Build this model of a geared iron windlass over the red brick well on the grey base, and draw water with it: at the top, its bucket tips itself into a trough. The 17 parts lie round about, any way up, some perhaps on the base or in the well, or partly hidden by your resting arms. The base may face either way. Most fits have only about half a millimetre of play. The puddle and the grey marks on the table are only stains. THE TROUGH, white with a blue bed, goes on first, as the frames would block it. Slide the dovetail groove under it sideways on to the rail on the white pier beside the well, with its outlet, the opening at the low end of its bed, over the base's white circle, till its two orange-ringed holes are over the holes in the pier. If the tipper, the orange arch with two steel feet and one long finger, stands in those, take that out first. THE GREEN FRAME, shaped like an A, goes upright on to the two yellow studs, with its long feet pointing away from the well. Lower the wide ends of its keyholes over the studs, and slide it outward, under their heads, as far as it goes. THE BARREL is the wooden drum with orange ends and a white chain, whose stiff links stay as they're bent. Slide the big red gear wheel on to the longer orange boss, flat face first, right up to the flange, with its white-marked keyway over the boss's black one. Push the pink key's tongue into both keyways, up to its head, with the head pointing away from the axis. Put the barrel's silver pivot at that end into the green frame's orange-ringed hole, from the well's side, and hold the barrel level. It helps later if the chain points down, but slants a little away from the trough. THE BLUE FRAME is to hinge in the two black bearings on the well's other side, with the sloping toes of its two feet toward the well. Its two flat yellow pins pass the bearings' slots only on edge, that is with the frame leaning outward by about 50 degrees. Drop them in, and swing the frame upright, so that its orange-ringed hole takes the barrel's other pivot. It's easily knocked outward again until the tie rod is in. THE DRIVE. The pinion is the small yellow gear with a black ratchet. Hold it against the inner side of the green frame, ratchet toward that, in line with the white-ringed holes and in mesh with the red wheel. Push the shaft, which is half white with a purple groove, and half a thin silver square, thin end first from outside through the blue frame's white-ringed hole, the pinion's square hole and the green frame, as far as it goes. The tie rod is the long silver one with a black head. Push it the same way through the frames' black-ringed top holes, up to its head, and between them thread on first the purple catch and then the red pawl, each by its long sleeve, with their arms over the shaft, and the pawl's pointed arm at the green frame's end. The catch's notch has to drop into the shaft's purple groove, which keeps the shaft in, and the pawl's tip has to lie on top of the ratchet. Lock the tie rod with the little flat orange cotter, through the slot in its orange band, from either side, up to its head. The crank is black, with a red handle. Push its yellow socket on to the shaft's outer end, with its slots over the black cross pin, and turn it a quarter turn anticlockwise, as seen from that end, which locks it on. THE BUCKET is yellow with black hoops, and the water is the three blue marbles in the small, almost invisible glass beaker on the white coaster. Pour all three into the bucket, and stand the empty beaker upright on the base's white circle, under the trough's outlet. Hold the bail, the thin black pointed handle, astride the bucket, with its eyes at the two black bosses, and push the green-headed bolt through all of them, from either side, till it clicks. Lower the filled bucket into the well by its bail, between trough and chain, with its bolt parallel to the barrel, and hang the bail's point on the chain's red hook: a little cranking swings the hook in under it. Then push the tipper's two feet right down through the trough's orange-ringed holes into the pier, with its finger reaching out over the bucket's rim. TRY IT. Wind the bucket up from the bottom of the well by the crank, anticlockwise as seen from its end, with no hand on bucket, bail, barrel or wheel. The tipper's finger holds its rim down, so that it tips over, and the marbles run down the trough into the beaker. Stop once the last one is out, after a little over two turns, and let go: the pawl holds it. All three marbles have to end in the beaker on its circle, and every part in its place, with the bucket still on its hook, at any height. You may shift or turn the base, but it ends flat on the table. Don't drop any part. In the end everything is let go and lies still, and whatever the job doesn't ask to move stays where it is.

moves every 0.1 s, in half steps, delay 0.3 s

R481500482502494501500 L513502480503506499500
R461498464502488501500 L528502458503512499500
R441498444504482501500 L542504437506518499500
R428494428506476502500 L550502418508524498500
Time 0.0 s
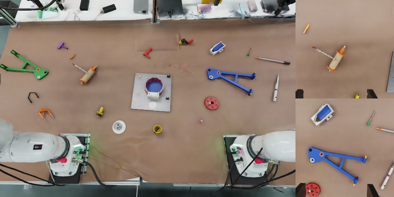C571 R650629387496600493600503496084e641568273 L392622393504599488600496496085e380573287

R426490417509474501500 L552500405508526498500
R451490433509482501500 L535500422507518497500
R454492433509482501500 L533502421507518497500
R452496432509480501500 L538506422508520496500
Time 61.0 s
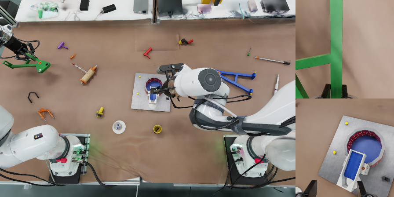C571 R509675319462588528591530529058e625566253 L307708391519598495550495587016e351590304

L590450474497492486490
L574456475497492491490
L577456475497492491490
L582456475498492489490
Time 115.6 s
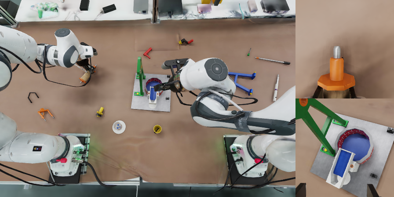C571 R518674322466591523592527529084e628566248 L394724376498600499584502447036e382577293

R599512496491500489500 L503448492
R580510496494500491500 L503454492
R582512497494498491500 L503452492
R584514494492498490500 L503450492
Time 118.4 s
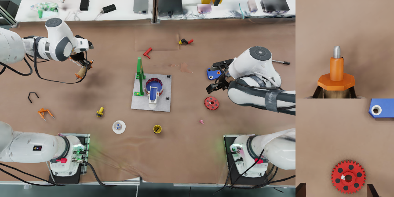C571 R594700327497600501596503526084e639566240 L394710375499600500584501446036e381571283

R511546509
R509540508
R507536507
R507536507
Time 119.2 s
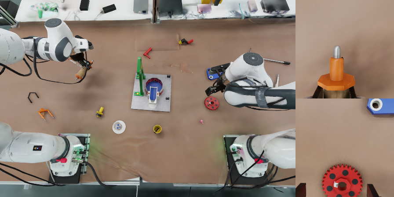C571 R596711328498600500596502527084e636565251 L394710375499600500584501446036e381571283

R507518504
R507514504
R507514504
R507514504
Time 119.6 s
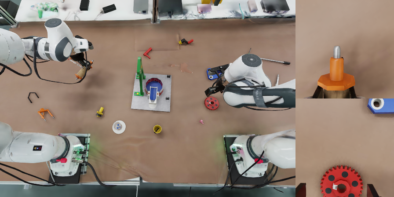C571 R596713327498600499596502527084e635565254 L394710375499600500584501446036e381571283

R507514504
R507514504
R507514504
R505512503
R503510502
R502506501
hold
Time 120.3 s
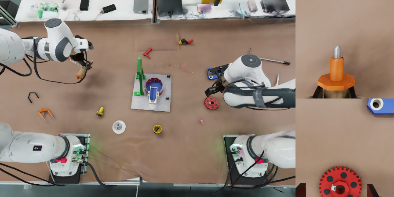C571 R597714328499600500596501528084e634565254 L394710375499600500584501446036e381571283

hold
hold
hold
hold
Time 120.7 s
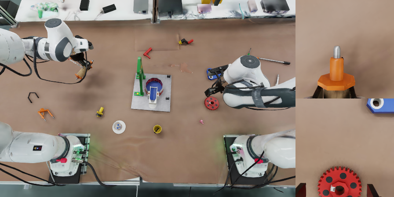C571 R597715328500600500596500528084e634565256 L394710375499600500584501446036e381571283

hold
hold
hold
R497520501
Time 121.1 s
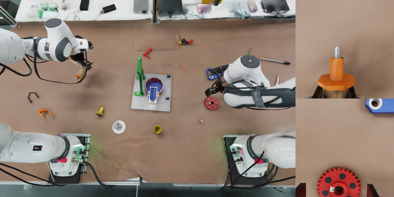C571 R598715328500600500596500527084e634565256 L394710375499600500584501446036e381571283

R497538501
R498558499
R499570497
R502558497
R501552498494500501500
R502542501
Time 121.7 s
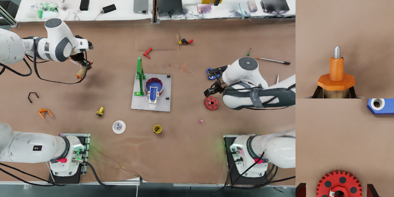C571 R597719328500600502596500527084e633566261 L394710375499600500584501446036e381571283

R498532506
R499528509
R498526506
R498520506
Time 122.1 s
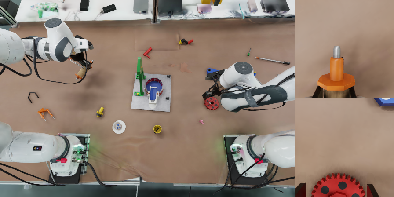C571 R597727327499600500596501528084e630568270 L394710375499600500584501446036e381571283

R498520506
R500518507
R500514507
R498514506
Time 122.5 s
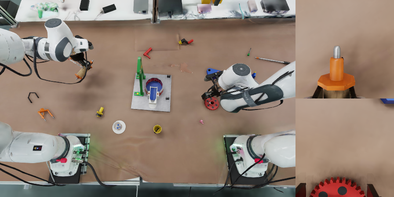C571 R597730327499600499596501528084e629569275 L394710375499600500584501446036e381571283

R498514506
R497512505
R498508503
R498504503
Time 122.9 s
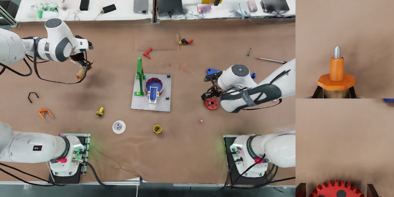C571 R598732328499600499596501528084e629570278 L394710375499600500584501446036e381571283

R497502505
R497500505
R497500505
R498500503
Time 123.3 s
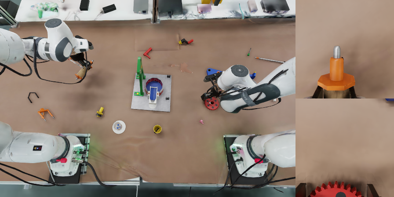C571 R598734328499600499596501527084e628571279 L394710375499600500584501446036e381571283

R498502503
R498502503
R498502503
R496500502
R496500502
R496500502
R496500502
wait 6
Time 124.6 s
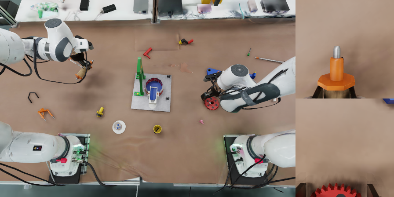C571 R597734328499600499596501527084e628571279 L394710375499600500584501446036e381571283

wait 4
R501500498500500500460
R501500498500500500460
R501500498500500500460
R501500498500500500460
R501500498500500500460
R501500498500500500460
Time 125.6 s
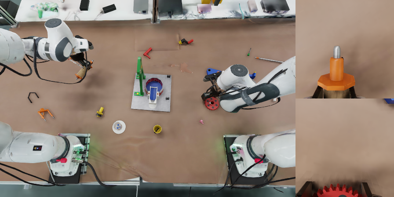C571 R597734328499600499596501528071e628571280 L394710375499600501584501446036e381571283

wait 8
L506472499
L508446498501502498490
L529404493499506494490
L546370485499510490490
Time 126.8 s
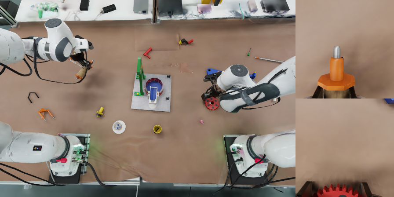C571 R597734328499600499596501528071e628571280 L394710375499600501584501446036e381571282

L566348477500514486490
L579344471502518482490
L590352466501520481490
L598362465502522479490
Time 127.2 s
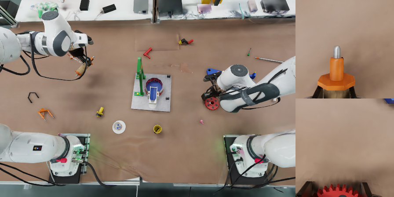C571 R597734328499600499596501528071e628571280 L398702377502600500583499445036e381569279

L605374465500524478490
L612380466501526477490
L613384467499526476490
L617388470501526474490
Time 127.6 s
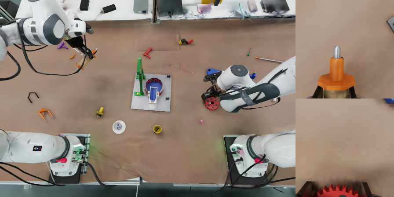C571 R597734328499600499596501528071e628571280 L413678374514599501576490436036e382565266

L618390471501526474490
L619392469501528474490
L622394469501528474490
L624396470499528473490
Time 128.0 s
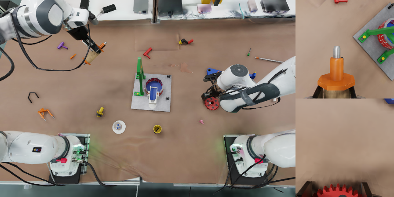C571 R597734328499600499596501528071e628571280 L431661371527596499564481426036e383565261

L624400470499528473490
L627404472499530473490
L630410474500530471490
L634414479498530470490
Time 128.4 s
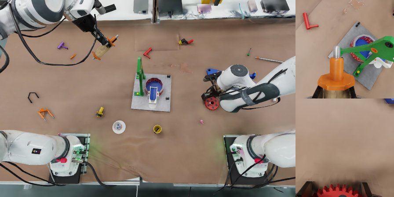C571 R597734328499600499596501528071e628571280 L451646368541591496550474417036e384564260

L619428484498528474490
L605440486497524479490
L593448490496522481490
L570462492496516485490
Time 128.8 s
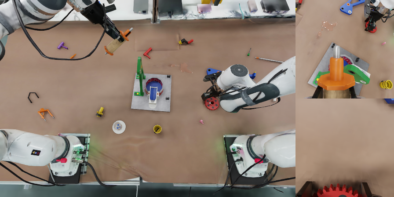C571 R597734328499600499596501528071e628571280 L470631364554584490532469410036e385565262

L570464492496516485490
L574462490498518484490
L584456486497520483490
L569464486497516486490
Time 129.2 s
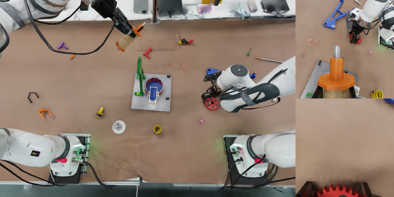C571 R597734328499600499596501528071e628571280 L484624362560578484519467408036e388566267

L574464487497516486490
L578464487497518483490
L587460486498520482490
L571468487497516486490
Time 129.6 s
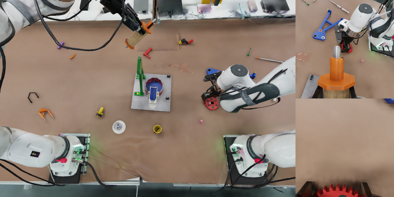C571 R597734328499600499596501528071e628571280 L494618360565573479509466406036e390568272

L575468488497516486490
L581468487497518483490
L589464485498520482490
L575472488497518486490
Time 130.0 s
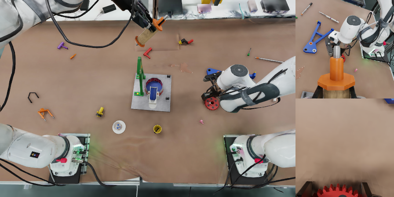C571 R597734328499600499596501528071e628571280 L505613359569567474498466406036e393570277

L578476487496518485490
L584476486497520483490
L594474486496522481490
L580480489497518483490
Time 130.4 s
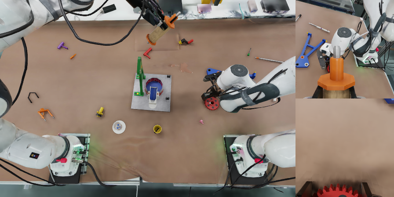C571 R597734328499600499596501528071e628571280 L517609357572562469487468406036e396573283

L585488487497520483490
L588496487498520482490
L593498483498522482490
L582500485497518483490
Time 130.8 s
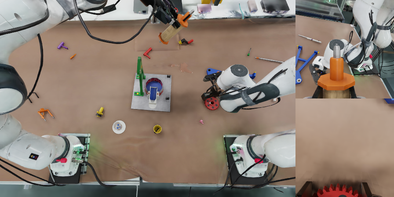C571 R597734328499600499596501528071e628571280 L527606355574556463477469408036e400578289

L565514488496514488490
L547526491497512491490
L534530492497510493490
L528528490498508496490
